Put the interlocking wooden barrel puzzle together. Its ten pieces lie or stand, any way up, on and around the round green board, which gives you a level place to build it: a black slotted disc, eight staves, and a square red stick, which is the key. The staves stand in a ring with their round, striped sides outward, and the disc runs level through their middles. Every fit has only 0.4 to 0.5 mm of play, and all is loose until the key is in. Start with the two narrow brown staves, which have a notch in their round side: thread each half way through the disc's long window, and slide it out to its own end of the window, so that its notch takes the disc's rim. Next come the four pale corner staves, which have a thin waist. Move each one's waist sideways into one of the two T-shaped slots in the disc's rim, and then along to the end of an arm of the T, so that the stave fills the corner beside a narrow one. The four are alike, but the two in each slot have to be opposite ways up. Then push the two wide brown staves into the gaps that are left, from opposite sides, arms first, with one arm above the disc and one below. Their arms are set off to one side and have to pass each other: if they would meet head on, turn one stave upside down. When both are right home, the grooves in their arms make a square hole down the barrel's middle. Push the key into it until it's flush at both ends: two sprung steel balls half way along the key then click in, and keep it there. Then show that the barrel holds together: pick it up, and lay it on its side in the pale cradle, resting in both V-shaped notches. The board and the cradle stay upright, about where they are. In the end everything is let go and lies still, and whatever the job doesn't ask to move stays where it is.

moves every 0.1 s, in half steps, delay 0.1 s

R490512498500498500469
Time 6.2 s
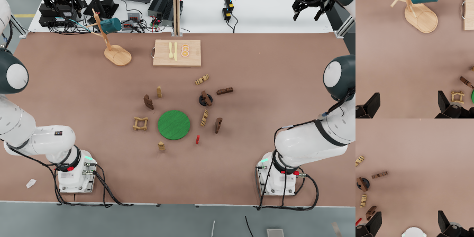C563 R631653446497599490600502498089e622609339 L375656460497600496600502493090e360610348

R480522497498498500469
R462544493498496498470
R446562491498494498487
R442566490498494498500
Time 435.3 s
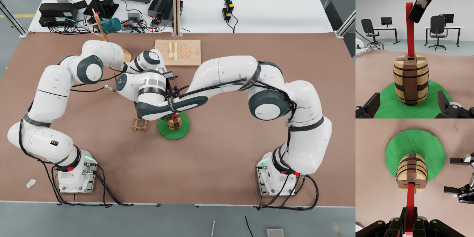C563 R486728381549586514472501596014e565636348 L483756398527524407404500472090e391670400

R504502500
R504500500
R504500500
hold
hold
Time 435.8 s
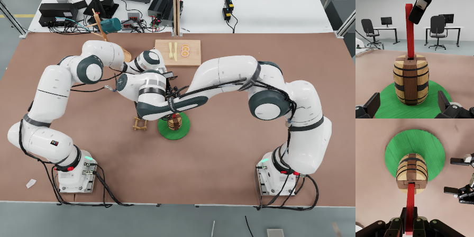C563 R486729381549586513472501596014e565636348 L483756398527524407404500472090e391670400

R502496500
R502496502
R502496502
R502496502
hold
R502500500
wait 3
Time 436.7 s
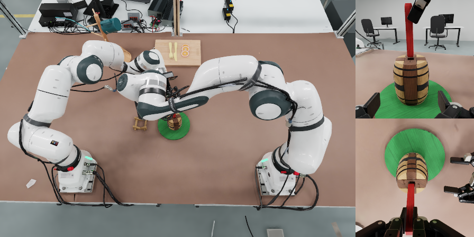C563 R487728381549586514472500596014e565636348 L483756398527524407404500472090e391670400

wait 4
R498502500
R498506500502502500490
R500510500
R500512500
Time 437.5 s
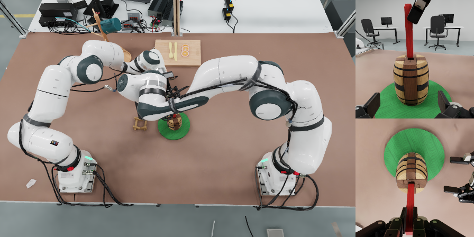C563 R487729381549586514472500596014e565636348 L483756398527524407404500472090e391670400

R500514498
R498514500
R498514500
R498514500
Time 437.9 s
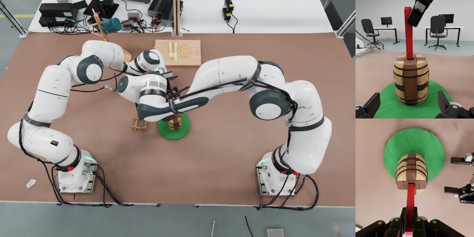C563 R487730380549586515473499596014e565636348 L483756398527524407404500472090e391670400

R498512500
R498510502
R498510502
R498508502
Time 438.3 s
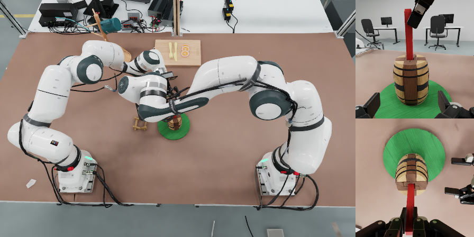C563 R487731380549586515472499596014e565636348 L483756398527524407404500472090e391670400

R498508502
R496508500
R496506500
R496504500
R496502500
hold
